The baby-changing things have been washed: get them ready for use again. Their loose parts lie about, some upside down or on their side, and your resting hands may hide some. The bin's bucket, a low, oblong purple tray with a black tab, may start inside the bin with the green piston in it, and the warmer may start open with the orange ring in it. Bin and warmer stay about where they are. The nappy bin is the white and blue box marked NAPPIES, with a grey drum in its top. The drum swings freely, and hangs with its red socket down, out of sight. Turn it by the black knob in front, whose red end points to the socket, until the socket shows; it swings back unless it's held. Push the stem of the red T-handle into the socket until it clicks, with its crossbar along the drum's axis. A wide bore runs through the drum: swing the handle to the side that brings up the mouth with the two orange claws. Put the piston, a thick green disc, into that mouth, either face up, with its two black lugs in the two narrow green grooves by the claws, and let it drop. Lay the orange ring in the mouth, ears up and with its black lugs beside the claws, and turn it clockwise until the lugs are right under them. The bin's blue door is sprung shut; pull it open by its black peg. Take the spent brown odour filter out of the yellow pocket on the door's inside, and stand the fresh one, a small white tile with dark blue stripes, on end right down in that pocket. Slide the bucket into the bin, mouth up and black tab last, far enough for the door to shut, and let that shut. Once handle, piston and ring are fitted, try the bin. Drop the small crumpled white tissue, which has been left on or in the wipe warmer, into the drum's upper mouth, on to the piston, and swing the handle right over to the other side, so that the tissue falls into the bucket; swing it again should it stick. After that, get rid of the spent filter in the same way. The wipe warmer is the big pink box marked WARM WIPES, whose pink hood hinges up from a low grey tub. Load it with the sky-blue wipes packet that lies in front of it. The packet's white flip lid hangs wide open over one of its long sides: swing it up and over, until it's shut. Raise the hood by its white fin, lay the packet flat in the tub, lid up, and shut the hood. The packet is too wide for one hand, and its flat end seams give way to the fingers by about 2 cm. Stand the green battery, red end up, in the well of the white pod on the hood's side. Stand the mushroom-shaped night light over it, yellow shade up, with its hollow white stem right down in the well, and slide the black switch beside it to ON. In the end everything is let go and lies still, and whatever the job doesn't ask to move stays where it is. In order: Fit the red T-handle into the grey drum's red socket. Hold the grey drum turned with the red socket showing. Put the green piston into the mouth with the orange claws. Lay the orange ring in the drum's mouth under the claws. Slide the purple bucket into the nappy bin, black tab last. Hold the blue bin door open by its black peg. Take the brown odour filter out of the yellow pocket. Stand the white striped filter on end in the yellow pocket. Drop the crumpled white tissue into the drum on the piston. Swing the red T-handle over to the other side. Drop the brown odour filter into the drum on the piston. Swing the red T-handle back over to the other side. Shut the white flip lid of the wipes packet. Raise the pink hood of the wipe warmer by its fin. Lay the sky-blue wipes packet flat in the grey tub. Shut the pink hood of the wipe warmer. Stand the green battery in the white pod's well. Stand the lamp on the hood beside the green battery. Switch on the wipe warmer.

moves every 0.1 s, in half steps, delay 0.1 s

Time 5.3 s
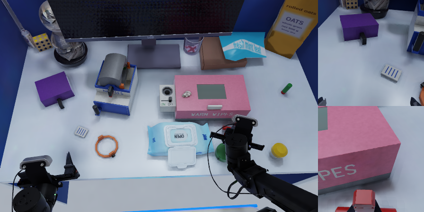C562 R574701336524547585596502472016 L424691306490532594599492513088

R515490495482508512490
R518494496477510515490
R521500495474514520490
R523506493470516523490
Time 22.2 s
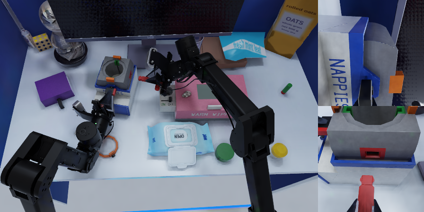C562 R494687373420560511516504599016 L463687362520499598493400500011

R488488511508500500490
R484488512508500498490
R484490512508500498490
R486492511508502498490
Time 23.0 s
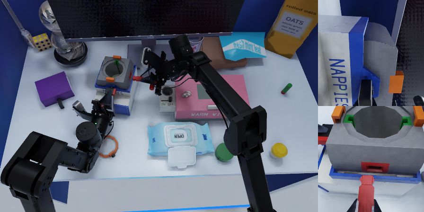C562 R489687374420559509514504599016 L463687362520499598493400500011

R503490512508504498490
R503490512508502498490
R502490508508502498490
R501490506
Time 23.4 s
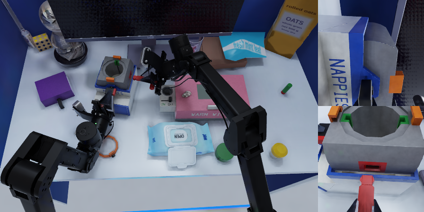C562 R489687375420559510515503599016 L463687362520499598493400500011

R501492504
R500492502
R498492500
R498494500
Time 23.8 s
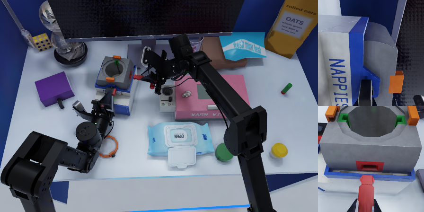C562 R490686375421560512516501599016 L463687362520499598493400500011

R500496500
hold
hold
hold
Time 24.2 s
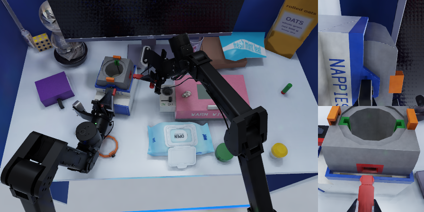C562 R489685375421559512515500599016 L463687362520499598493400500011

hold
R497506503
R493510506500504498490
R493508504
R492510502
R492512502
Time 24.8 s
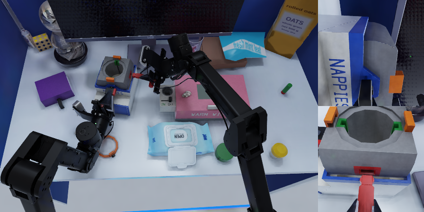C562 R489685376421560514516499599016 L463687362520499598493400500011

R492512502
R490512500
R488510501
R488510501
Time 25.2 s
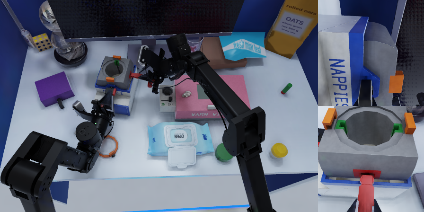C562 R487685376421560514517498599016 L463687362520499598493400500011

R488514501
R488514501
R484514500
R500500500500500500490
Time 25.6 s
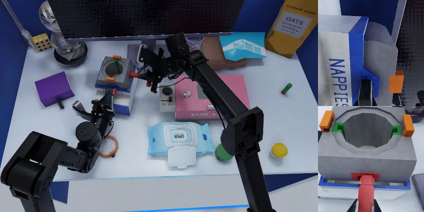C562 R487685377421560514517499598016 L463687362520499598493400500011

hold
hold
hold
R502504498498500500490
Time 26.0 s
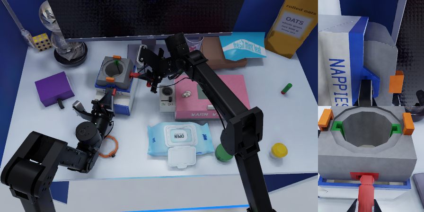C562 R487686377422560514517499598016 L463687362520499598493400500011

R507508494
R507508494496500501490
R504500499
hold
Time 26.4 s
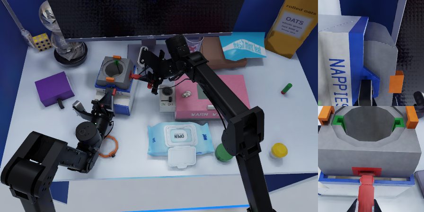C562 R488687376422561514518500598016 L463687362520499598493400500011

R495494497
R490492494498496502490
R486490493499494504490
R484494491499494504490
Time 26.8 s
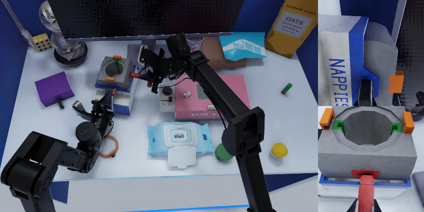C562 R487685376421560514517499598016 L463687362520499598493400500011

R486504491497496503490
R488506490497496503490
R488508490
R491510496496498501490
R494512499
R497514503498500500490
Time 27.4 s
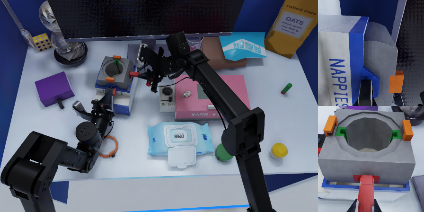C562 R487683376421559514517499599016 L463687362520499598493400500011

R499520504498500498490
R499524504
R498522502497502497490
R497520495497500497490
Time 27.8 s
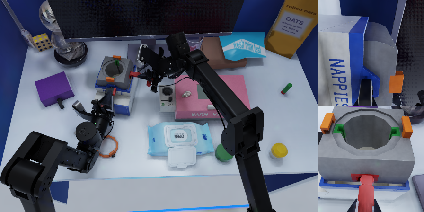C562 R487685377421559514517499599016 L463687362520499598493400500011

R493520489495498497490
R491516488
R491508488496496501490
R491504486497496503490
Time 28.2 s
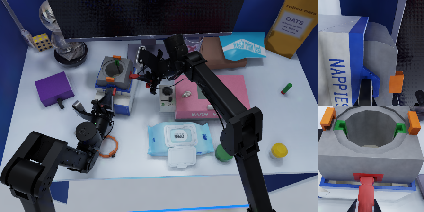C562 R486687376422561513517500599016 L463687362520499598493400500011

R491500486497496503490
R491494486497496505490
R489488486497494505490
R489488486497494505490
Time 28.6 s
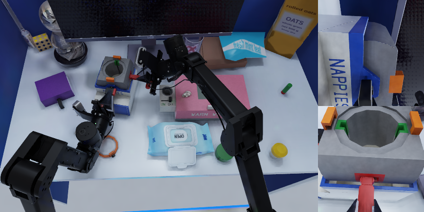C562 R486687375421560514516499599016 L463687362520499598493400500011

R492488492497496505490
R493488497499496504490
R494486499499496506490
R494492501499498504490
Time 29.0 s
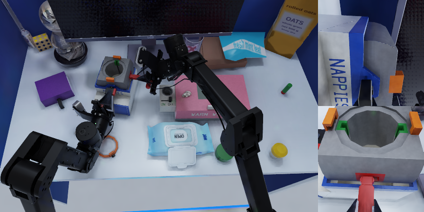C562 R486686375422561513517500599016 L463687362520499598493400500011

R495498505
R495504507500500502490
R495504505
R489502505
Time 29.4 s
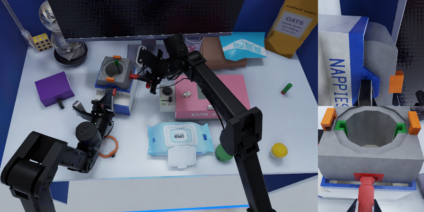C562 R486686376422561513517500599016 L463687362520499598493400500011

R483502506
R482502502
R485502499
R492500500
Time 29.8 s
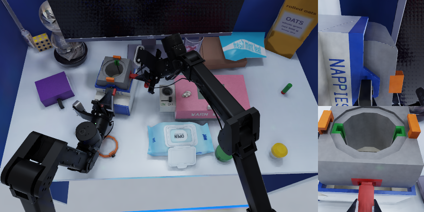C562 R485687376422561514517500599016 L463687362520499598493400500011

R494502499
R494500499
R494502499
R496502499
hold
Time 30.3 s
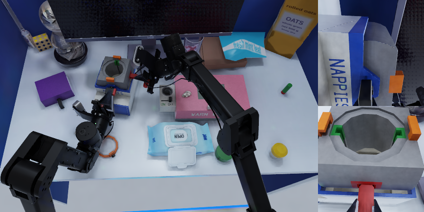C562 R484687376422561514517500599016 L463687362520499598493400500011

hold
R489498496498498502490 L500500500500500500520
R482496492499496504490 L500500500500500500520
R479494490 L500502500498500500516
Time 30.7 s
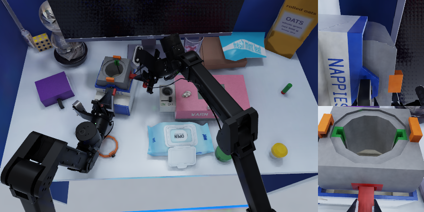C562 R483687376421560513517501599016 L464687362521498598493400499021

R479494490 L498510498
R475494489501494504490 L498510498
R474492485501492504490 L498506498
R474492483501492504490 L496504501
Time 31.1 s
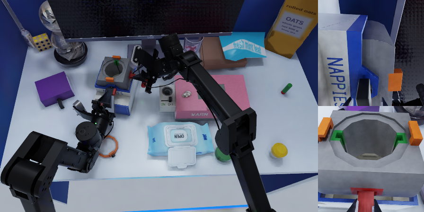C562 R482687377421560513517501599016 L464687362521498598493400500030

R471490480501492506490
R469490480501490506490
R469490480501490506490
R471486480501490506490
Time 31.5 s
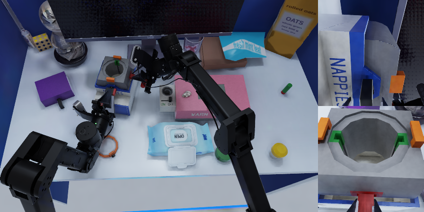C562 R482687377421560513517501599016 L463687362521499598493400501030

R471486480502490508490
R471486480502490508490
R471486480504490507490
R471486480504490507490
R471486480504490507490
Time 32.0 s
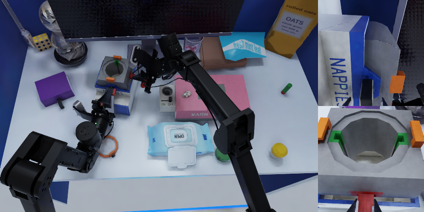C562 R482687377421560512517501599016 L463687362521499598493400501030

R471486480501492506490
R471486480501492506490
R471486480503492505490
R471486480503490505490
R471486480503490505490
R478488484501494506490
R483490487501496504490
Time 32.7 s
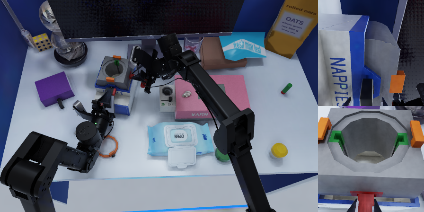C562 R481687377421560513517501599016 L463687362521499598493400501030

R486492493
R491494496502498502490
R495496497
R500496502502500500490
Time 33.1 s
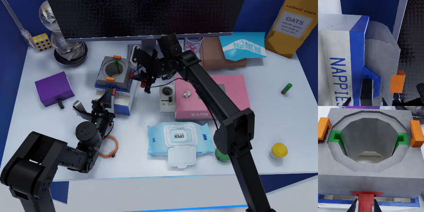C562 R481687377421560513517502599016 L463687362521499598493400501030

R500496502
R500496502502500500519
R500498502502500500519
R500500500502500500514
R504506499
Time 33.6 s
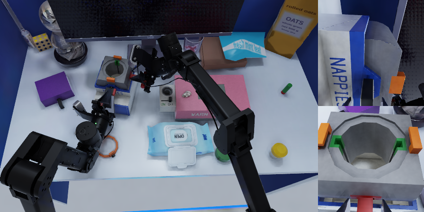C562 R481686377420559513516500599033 L463687362521499598493400501030

R506506499
R504502499
hold
hold
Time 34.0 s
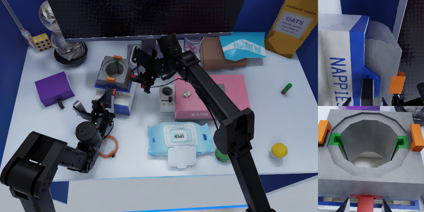C562 R481687377421559513516501599034 L463687362521499598493400501030

hold
hold
hold
hold
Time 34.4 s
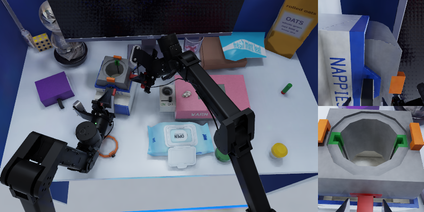C562 R481687377421560513517501599034 L463687362521499598493400501030

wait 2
R524480497500502500500 L496490474
R545462492 L493480450
R544458496 L492482457
R554470494500508502500 L513480466503504505500
R562490484498516502500 L531474466502508510500
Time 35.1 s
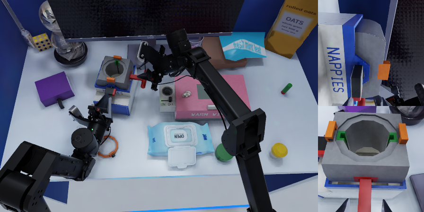C562 R489681376422561515519500598034 L462684355521499598493400500030

R559488489501518504500 L538470467505508511500
R561480499507520505500 L549488473504510516500
R567486495505522503500 L562504474504514520500
R572490492503524503500 L572506472505516521500
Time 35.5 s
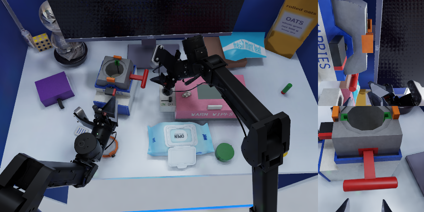C562 R501679371424560523529501596034 L471679349528497596500400497030

R545490500505518503500 L546504484504510516500
R545492500505518503500 L544502484505508515500
R558494493503520503500 L555506481506512517500
R574490492503524503500 L572504474506516519500
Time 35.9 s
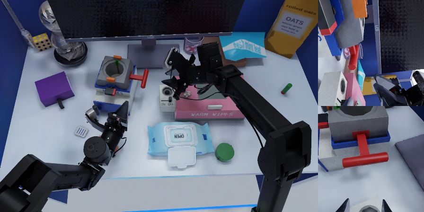C562 R511678369426559533540500591034 L481679345536497593509401493030

R577486495505526503500 L565502477508514519500
R574490494503526503500 L557504481506514519500
R574492492503526503500 L551506482506512519500
R576492491503526503500 L551506480507514521500
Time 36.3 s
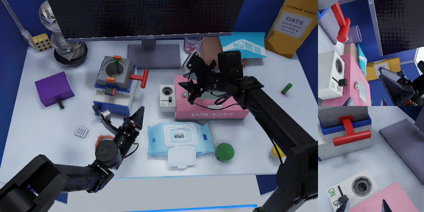C562 R526676366432558545555499584034 L493679341545497589518402487030

R576490491503526503500 L549508481507516521500
R576492491503526503500 L547506483507516521500
R576492491503526503500 L547506483507518521540
R576492491503526503500 L545508482507518523540
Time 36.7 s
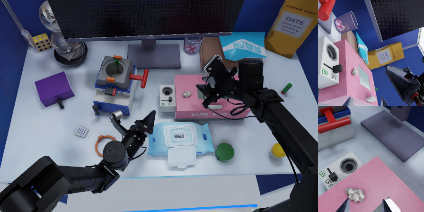C562 R540674362439556556567499574034 L502678337553498585527406481036

R576492491503526503500 L543508482509520523539
R575492489502524502500 L539506483509520523521
R577494489502524502500 L537504483509520523509
R577494489502524502500 L535504484510520524500
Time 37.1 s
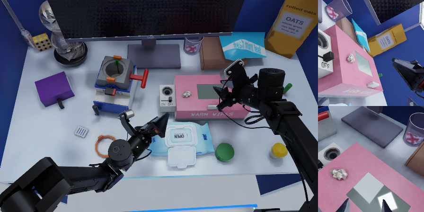C562 R555672359448555566578499562034 L509679334562502578537411473082

R577496489503526503500 L533502484510520524500
R577494489503526503500 L530502487510520524500
R577494489503526503500 L526504488509520523500
R577492489502524502500 L524504488509520523500
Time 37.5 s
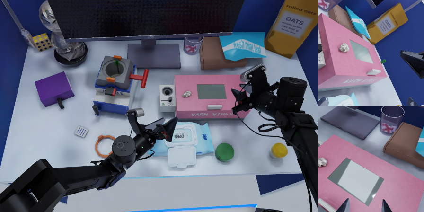C562 R569671355459553574587499549034 L515679332571507571545418464082

R577492487500524502500 L522502487509520523500
R577494485501524504500 L518502490509520523500
R576498483499524504500 L516502490509522523500
R574498483499524504500 L516504490509522523500
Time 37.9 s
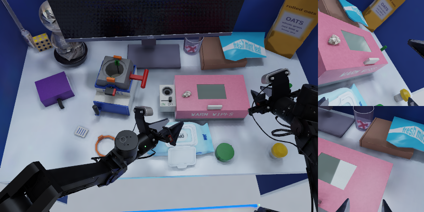C562 R584669352471551581594499534034 L519679330577514562550427454082

R574496483501522504500 L516504490509520523500
R545502492501514504500 L520506487512524526500
R516504498 L524508486513528530500
R501504504 L527510484514530534500
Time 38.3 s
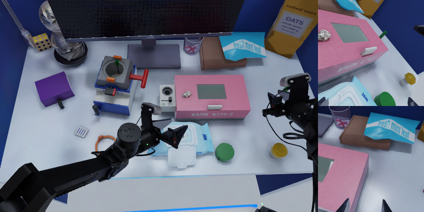C562 R595668349481551584597500522034 L522680329582522552553437443082

R501500504 L529512481514530534500
R501502506 L530518479514530534500
R501502506 L534522478514532534500
R501502504 L537528475512532534500
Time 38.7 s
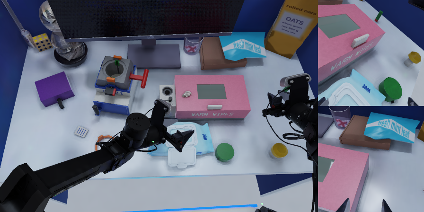C562 R595668349481551584598500522034 L527681326585534540553454429082

L537530475511530532500
L539530475511530530500
L540532477511528530500
L542534476511528530500
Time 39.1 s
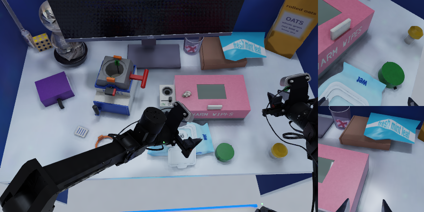C562 R595668350481550584598500522034 L534685323583548528546469417082

L544536476511528530500
L546540475511526532500
L548542475511528532500
L546540475511526532500
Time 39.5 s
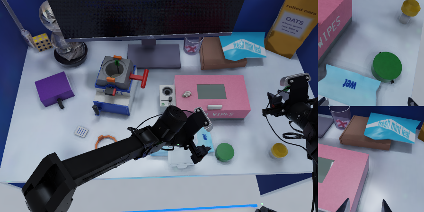C562 R595668350481550584598500522034 L544690319577561519536483408082

L536536480510522528500
L527530482509518523500
L514520489505512513500
L513518493503510512500
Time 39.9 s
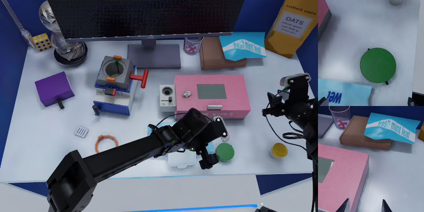C562 R595668350481550584598500522034 L551695315569571513525493403082

L515516495503510512500
L516516490503510512500
L512516489502508510500
L510514492502508510500
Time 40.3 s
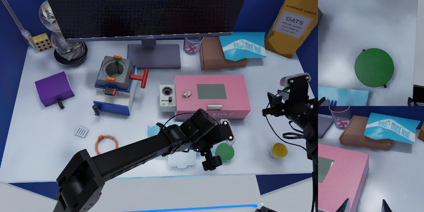C562 R595668350481550584598500522034 L553697314565575511520497402082

L510514492502508510500
L510514492502508510500
L508512492502506508500
L503508495
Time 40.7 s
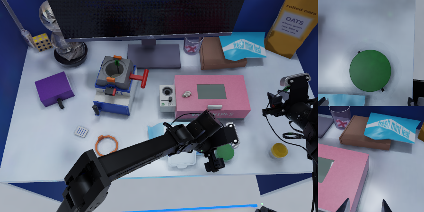C562 R595668350481550584598500522034 L556699313562578510516499401082

L502506498
L500504498
L500506498
L500506498
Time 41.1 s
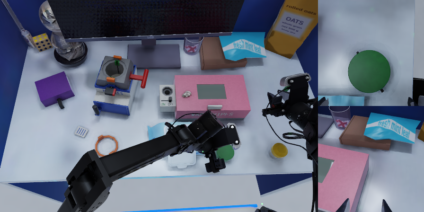C562 R595668350481550584598500522034 L556699313561578510516500401082

L500504498
L500504498
hold
hold
hold
